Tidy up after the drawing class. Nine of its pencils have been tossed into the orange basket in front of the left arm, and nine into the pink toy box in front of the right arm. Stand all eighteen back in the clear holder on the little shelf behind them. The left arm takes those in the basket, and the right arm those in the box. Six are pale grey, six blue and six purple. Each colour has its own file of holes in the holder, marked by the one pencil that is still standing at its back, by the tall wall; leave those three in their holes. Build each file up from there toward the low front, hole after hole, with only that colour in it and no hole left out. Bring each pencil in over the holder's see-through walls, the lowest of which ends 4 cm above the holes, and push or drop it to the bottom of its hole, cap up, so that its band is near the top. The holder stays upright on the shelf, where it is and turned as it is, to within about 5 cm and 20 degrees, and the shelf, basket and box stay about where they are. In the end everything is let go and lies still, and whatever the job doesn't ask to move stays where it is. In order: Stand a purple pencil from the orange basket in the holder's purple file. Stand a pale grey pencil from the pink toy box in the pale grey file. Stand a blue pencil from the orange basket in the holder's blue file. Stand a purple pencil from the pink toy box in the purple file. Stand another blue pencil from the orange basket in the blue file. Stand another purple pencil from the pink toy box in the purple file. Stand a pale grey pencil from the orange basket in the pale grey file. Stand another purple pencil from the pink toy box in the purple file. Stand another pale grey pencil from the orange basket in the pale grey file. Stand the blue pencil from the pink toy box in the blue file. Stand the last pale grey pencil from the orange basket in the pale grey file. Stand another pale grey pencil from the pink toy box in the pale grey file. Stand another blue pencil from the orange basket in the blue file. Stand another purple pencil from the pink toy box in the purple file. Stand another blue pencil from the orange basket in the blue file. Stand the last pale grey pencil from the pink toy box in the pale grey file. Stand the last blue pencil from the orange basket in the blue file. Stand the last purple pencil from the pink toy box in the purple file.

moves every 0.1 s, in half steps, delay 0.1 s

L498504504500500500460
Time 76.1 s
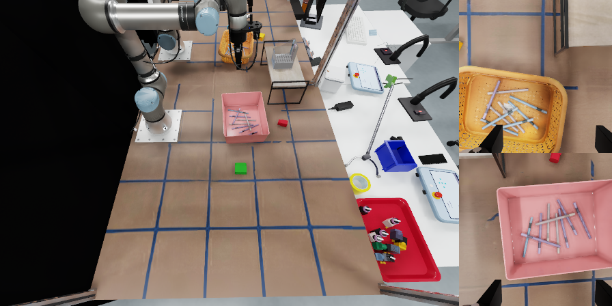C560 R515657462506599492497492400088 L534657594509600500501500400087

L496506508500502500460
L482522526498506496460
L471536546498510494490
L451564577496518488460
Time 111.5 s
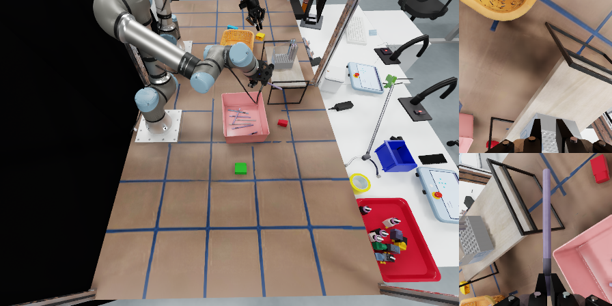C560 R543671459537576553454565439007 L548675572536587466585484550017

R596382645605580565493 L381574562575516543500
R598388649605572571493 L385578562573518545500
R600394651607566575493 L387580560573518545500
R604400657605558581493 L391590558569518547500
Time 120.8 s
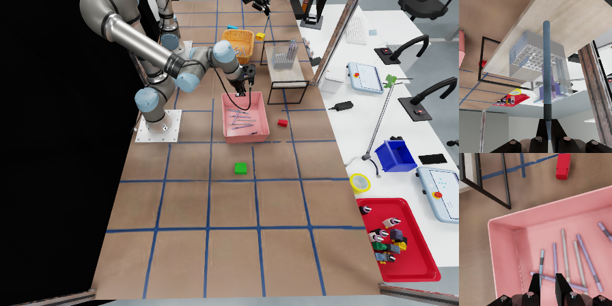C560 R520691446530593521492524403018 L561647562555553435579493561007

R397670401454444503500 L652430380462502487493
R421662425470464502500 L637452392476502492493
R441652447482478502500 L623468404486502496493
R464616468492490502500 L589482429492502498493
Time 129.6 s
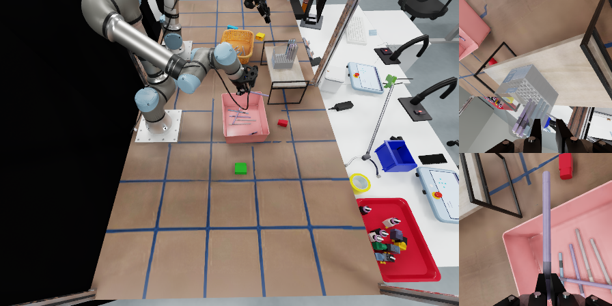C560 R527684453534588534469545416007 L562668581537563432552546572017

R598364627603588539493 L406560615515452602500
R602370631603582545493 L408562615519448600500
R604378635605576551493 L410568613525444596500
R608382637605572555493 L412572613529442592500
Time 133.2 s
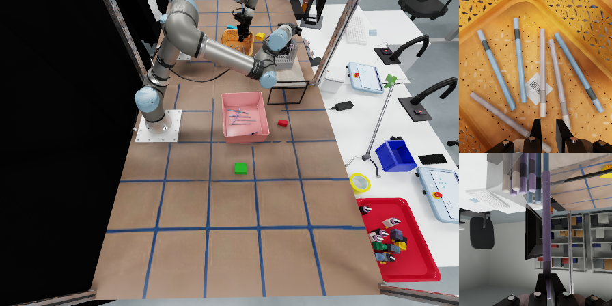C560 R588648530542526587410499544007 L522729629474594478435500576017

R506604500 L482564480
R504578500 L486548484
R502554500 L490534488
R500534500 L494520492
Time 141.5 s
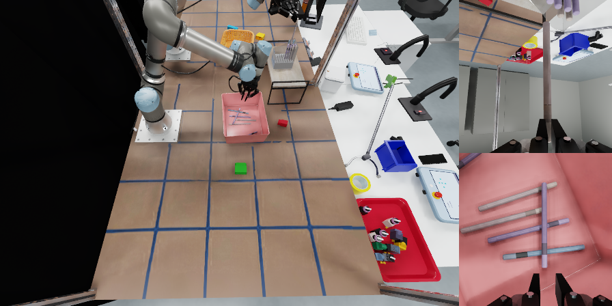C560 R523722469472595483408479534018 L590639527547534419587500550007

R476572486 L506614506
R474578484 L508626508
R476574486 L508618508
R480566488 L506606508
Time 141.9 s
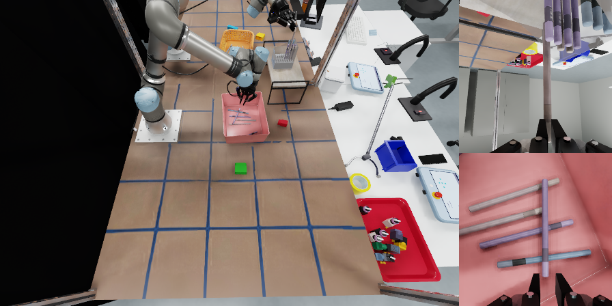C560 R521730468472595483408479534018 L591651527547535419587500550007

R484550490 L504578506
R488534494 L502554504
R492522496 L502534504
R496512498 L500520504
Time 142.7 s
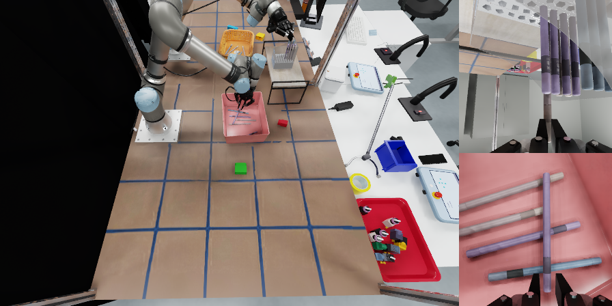C560 R518738466472595483408479534018 L591663527547534419587500550007

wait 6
R500500500 L500500500
R500502500 L500502502
hold
R498504500 L500504502
R498506500 L500506500
R498508498 L500508500
R498508498 L500508500
R498508498 L500508500
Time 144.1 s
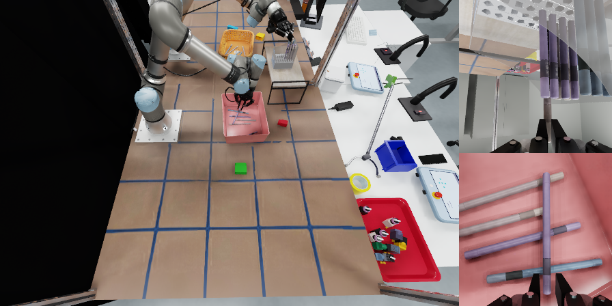C560 R518738466472595483408479534018 L591664528547534419587500550007

R498508498 L500508500
R498506498 L500506500
R498508500 L500506500
R498508500 L500508500
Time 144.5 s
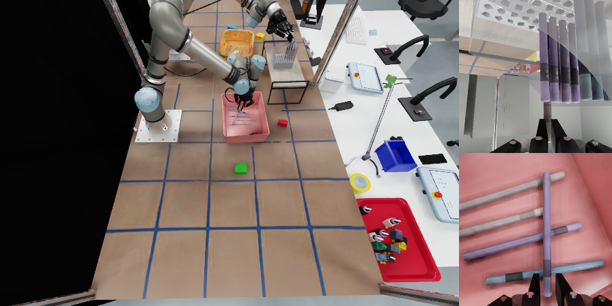C560 R518739466472595483408479534018 L591665528547534419587500550007

R498508500 L500508500
R498506500 L500506500
R498504500
hold
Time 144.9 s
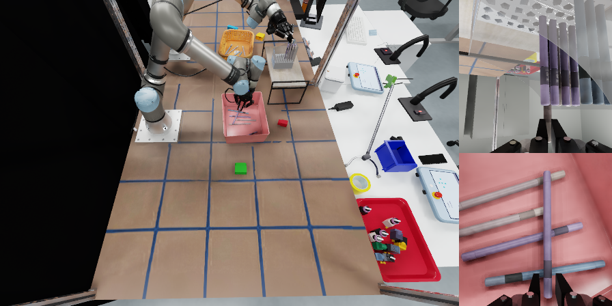C560 R518740466472595483408479534018 L591666528547534419587500550007

hold
hold
R500500500500502500482 L500500500500500500514
R500500500500502500482 L500500500500500500510
R500500500500502500482 L500500500500500500510
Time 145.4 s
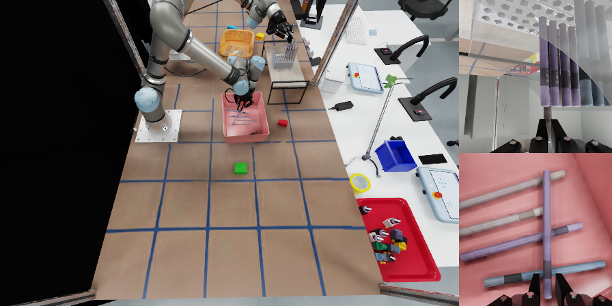C560 R518740466472595483408479534018 L591666528547534419587500550007

L500500500500500500510
R500494500500500500490 L498496504
R500490500500500502493 L496494508
R500462500500500500493 L480480532
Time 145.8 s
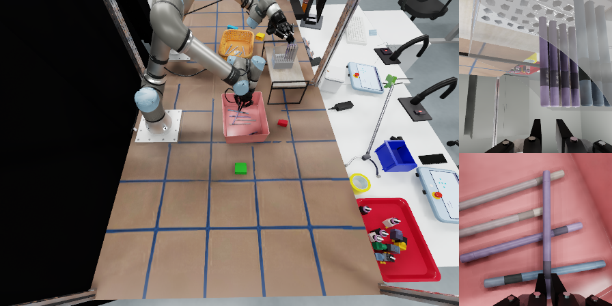C560 R518740466472595483409479535007 L591666528547535419587500550017

R502434500500500500493 L467464556
R508386504 L439456601500500506500
R512348510502500498493 L416454639498498512500
R524318524512502494493 L394466669498494536500
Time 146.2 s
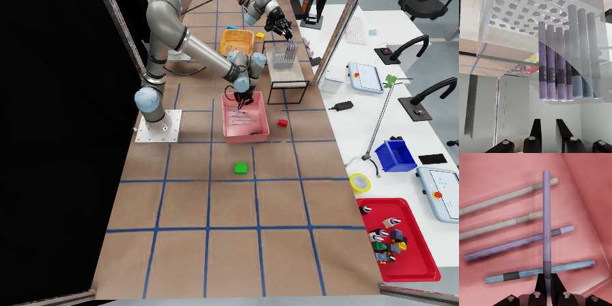C560 R518733466471594483409479535007 L588663534546535419587500550017

R536298536522502488493 L381480690497488558500
R549294549540506477493 L375500694497478586500
R559294559554508469493 L373514692497470606500
R569300569569512461493 L373530686502460620500
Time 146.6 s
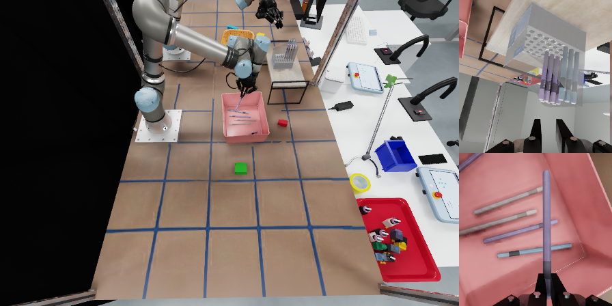C560 R522711470475597492408480535007 L575661556542544421582519554017

R577304577579512455493 L372540682506452628500
R585310583585514451493 L372550680510444630500
R593314589587514449493 L374554678516438630500
R599320595589516447493 L376564676522432626500
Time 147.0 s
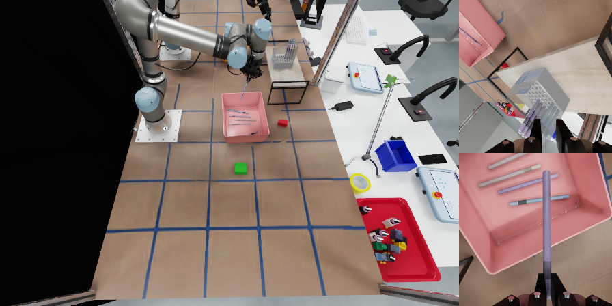C560 R530689479492597524408484535007 L561666579528564428550554567017

R605324597589516447493 L378570674528426622500
R609332603589516447493 L382580670534420616500
R611338604589516447493 L384586668540416611500
R616346610589516447493 L390596666547412605500
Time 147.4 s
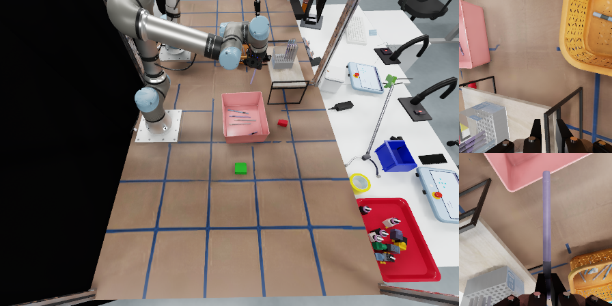C560 R543668491515581557407491537007 L547675600509581442497559581017

R618352614589514447493 L392606664553410599500
R624366622581512451493 L396624659555412587500
R628374628573510455493 L398640657557416577500
R628394636558506467493 L406662643547432559500
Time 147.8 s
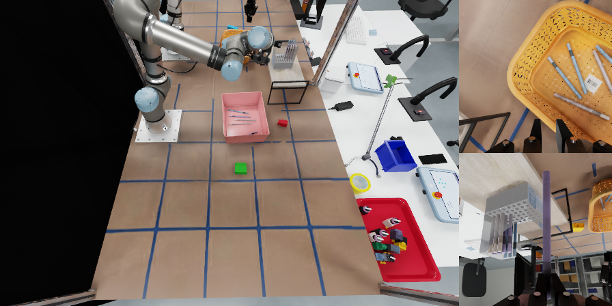C560 R560651504536550579409497542007 L534688619491591460447530579017

R630410640542504475493 L416678631537448543500
R616438628528502484493 L435672599524468528500
R606458617516500490493 L453662571514480516500
R577476587508500494493 L471622542508490508500
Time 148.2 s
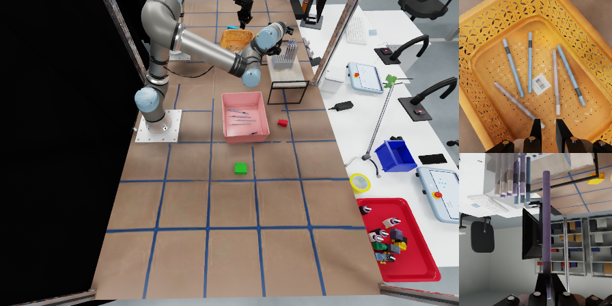C560 R575639520542529586410499544007 L524708635480594471426504567017

R555488561 L482588524504496504500
R533494540 L490554512
R518496522 L494530506
R508498514 L498514504
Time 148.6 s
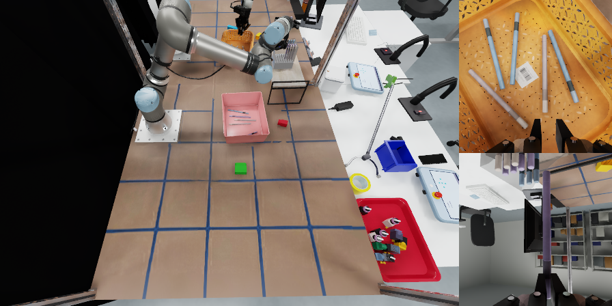C560 R583637528543526587410500544007 L522720639478594473424501565017

R504498508 L498506502
R502498504
R500498504
hold
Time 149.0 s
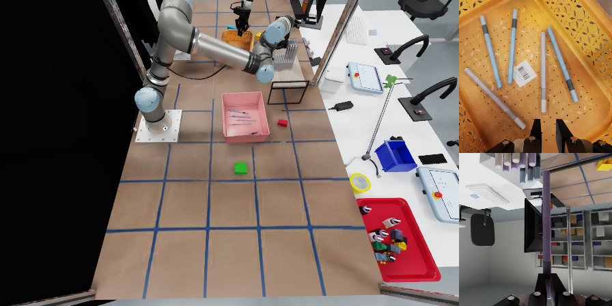C560 R584637529543526587410500544007 L521722639478594473424501565017

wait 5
R500504498 L502500500
R500506498 L502502500
R500524500 L498514496
R500542500 L496526492
R502572500 L490546488
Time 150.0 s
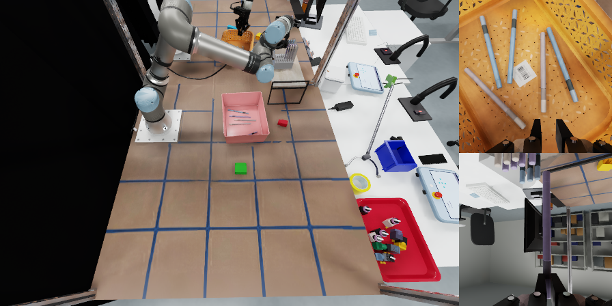C560 R584638530543526587410500544007 L521722639478594473424501565017

R504598500 L486562482
R506616500 L482574478
R508626500 L480580476
R506618500 L482574478
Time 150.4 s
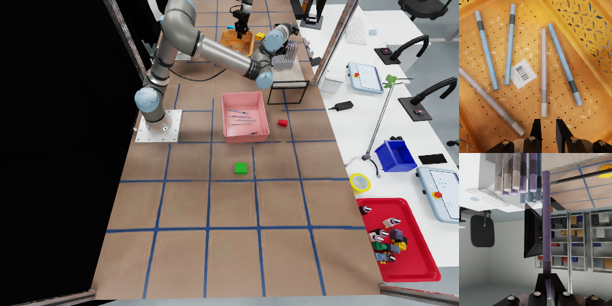C560 R585648530543526587410500544007 L520728638478594474424501565017

R504606500 L484568478
R502580500 L488550484
R500556500 L490538488
R500534500 L494524492
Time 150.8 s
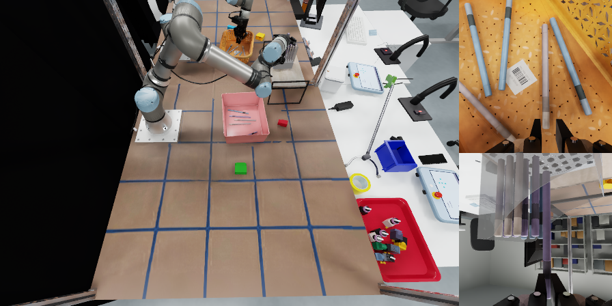C560 R585660530543526587410500544007 L518736636478594474424501565017

R500520500 L496516494
R500512500 L496510494
R500508500 L498506496
R500504500 L498506496
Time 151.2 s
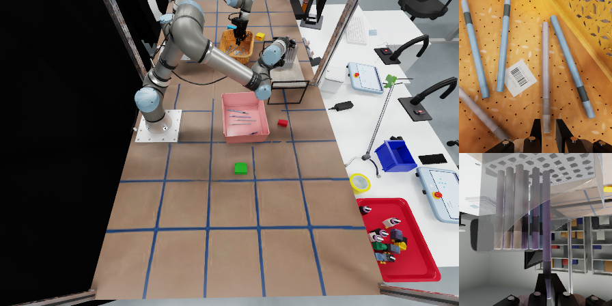C560 R585663530543526587410500544007 L518738635478594474424501565017

L498504496
L498504498
hold
hold
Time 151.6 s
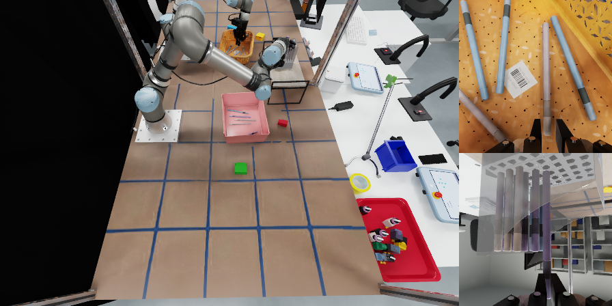C560 R585664530543526587410500544007 L518738635478594473424501565017

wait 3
R500502500 L500500500
R500504500 L500502498
hold
R500506500
R500506500 L500504498
R500508500 L498506498
R500506500 L498506498
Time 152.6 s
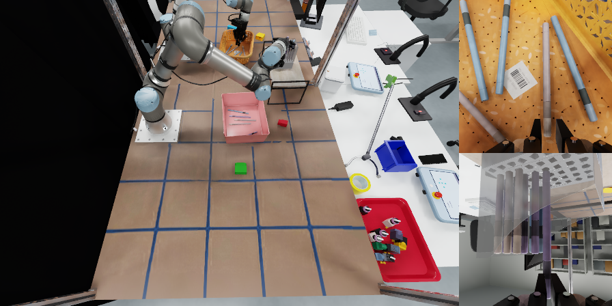C560 R585665530543526587410500544007 L518739635478594473424501565017

R500506500 L498506498
R500506500 L498506498
R500508500 L498506498
R500506500 L500504498
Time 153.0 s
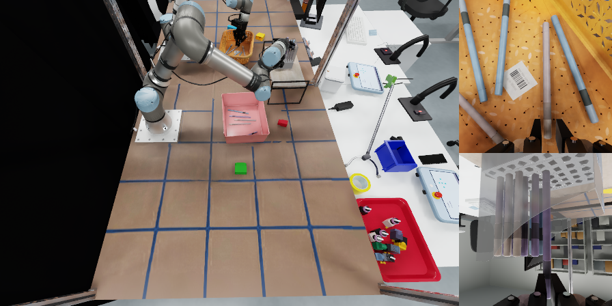C560 R585665530543526587410500544007 L517739635478594473424501565017

R500508500 L500504498
R500508500 L500506498
R500508500 L498506498
R500506500 L498504500
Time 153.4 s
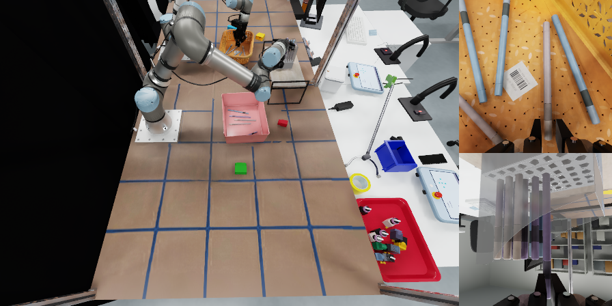C560 R585666530543526587410500544007 L517740634478594473424501565017

hold
hold
hold
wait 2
R500500500500500500514 L500500500500500500483
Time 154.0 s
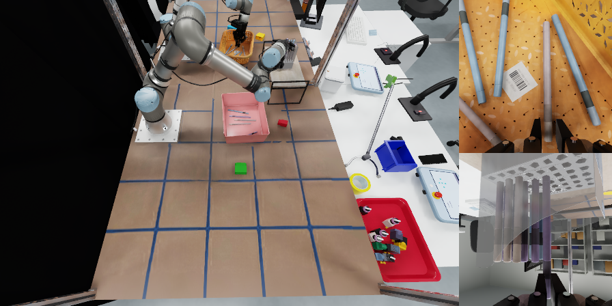C560 R585667530543526587410500544007 L517740634478594473424501565017

R500500500500500500510 L500500500500500500483
R500498500500500500510 L500500500500500500483
R500498500500500500510
R498498496500500500508 L500494500500500500493
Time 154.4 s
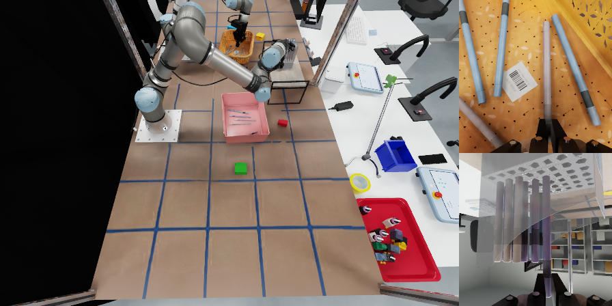C560 R585667530543526587410500544014 L517741634478594473424501565007

R496496494 L500488500500500500493
R488486474 L500456500500500500493
R477476456 L502424500
R461476423500500504500 L510370492
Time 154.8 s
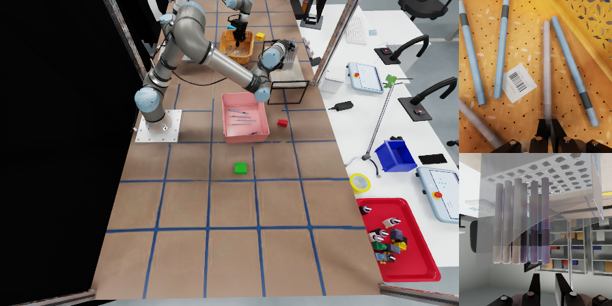C560 R585667529543526587410500544017 L517739634477594473424500565007

R445478397498500508500 L516328482498502496493
R430496377494500526500 L529296456490512488493
R422510367491502544500 L541276433482524480493
R420526369485504566500 L555276411470542464493
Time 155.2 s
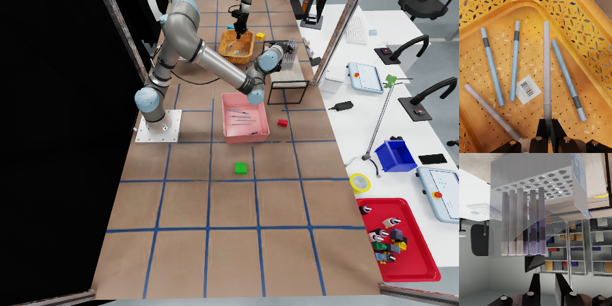C560 R580665520542527587410498544017 L518724633478594473424501565007

R418538375479508582500 L565282395459558451493
R420548383473514594500 L574296381453570435493
R420554389469518600500 L580308371449580423493
R421556395463524603500 L586320363451584413493
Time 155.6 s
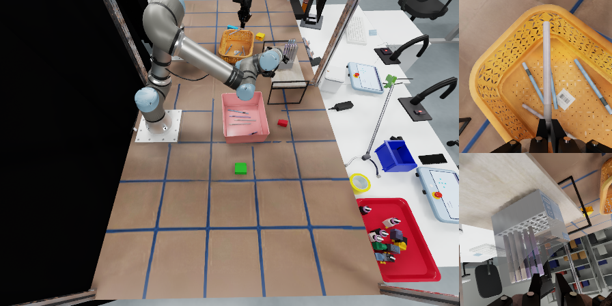C560 R571670503532547582417472549017 L526695621489591461443526578007

R423558397459528603500 L590328357453584405493
R425562399455534601500 L594338351459582399493
R427566401451538597500 L598346345463580393493
R429568403447544593500 L602354341468576386493
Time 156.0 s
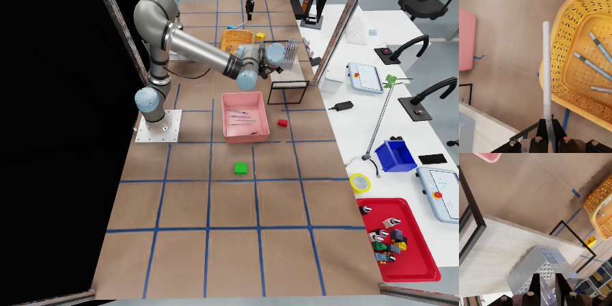C560 R562678491515570570441450563017 L537675604506583444488556582007

R431572407443546589500 L604360337474572382493
R433578411437550585500 L606368331480566378493
R435582413433552579500 L606376327484562374493
R437586415429554573500 L608384322488554372493
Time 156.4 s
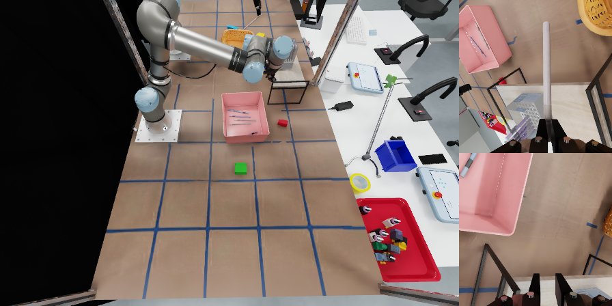C560 R553687479496586550475451583017 L550659585524568431541558571007

R439590417427556567500 L608392319492550372493
R439602419427554557500 L611402308496540382493
R439612421429552551500 L613408300501534392493
R439624427443540537500 L617424294501524416493
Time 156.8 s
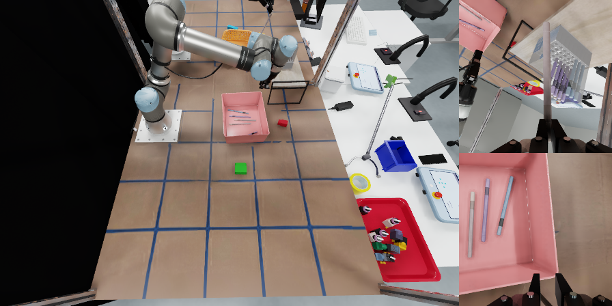C560 R546698469478594526507475597017 L565646564539549422577528557007

R441634435456530527500 L619434290501516436493
R449628451472518516500 L607454311499510460493
R460618467484510508500 L596470333500504476493
R472588480492506504500 L570484377500502488493
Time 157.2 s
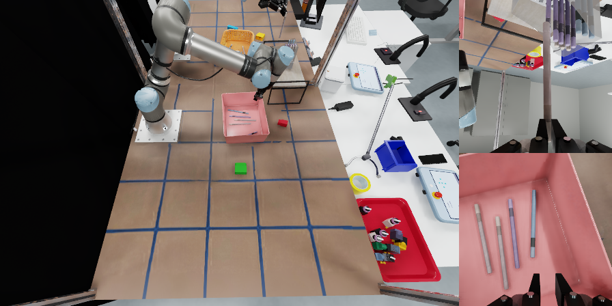C560 R539714462468594510522497597017 L579638540545537419587503550007

R482562488 L549492413500500494493
R490538492 L527496448
R496520496 L516498470
R498510496 L508498484
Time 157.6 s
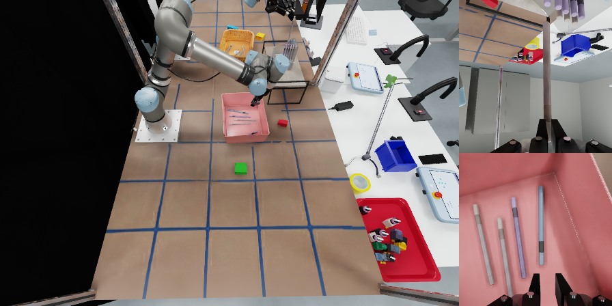C560 R536722460467594509524499597017 L586636528546535419587500550007

R500506498 L504498490
R500502498 L502498494
L500498496
hold
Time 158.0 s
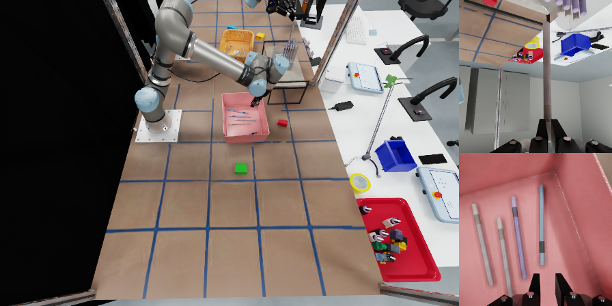C560 R536723460467594509524500597017 L587636527547535419587500550007

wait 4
R498502500 L500504500
R498504500 L500506500
R494516500 L500524500
R492526502 L500544500
R484544502 L502574502
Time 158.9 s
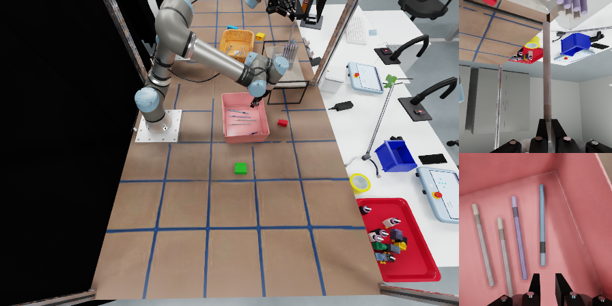C560 R536724460467594509524500597017 L587637526547535419587500550007

R480558504 L504598504
R474570506 L506616506
R472576506 L508626508
R474570506 L508618508
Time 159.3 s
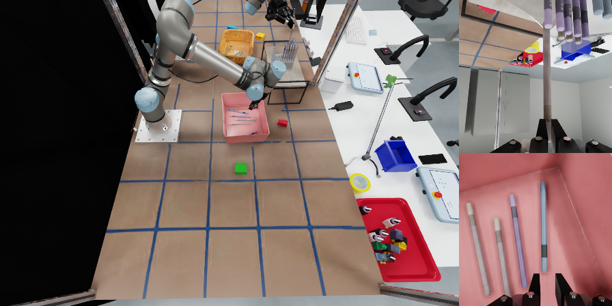C560 R533730460467594509524500597017 L587647526547535419587500550007

R478562506 L506606508
R484546506 L504578506
R488532506 L502556506
R492520506 L502534504
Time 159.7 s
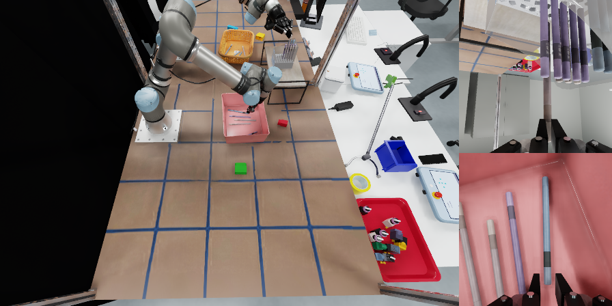C560 R531738460467594509525500597017 L588660527547535419587500550007

R496512504 L500520504
R498506504 L500510504
R498502504 L500506504
R500502504 L500504502
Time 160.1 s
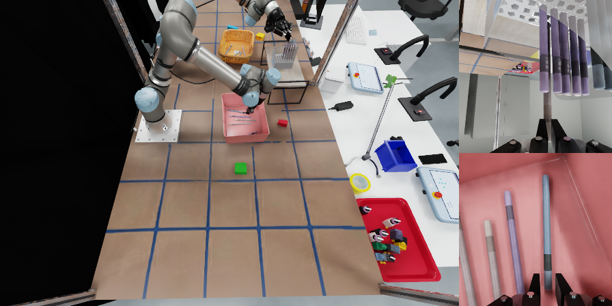C560 R530740460467594509525500597017 L588662527547535419587500550007

R500500502 L500504502
hold
hold
hold
hold
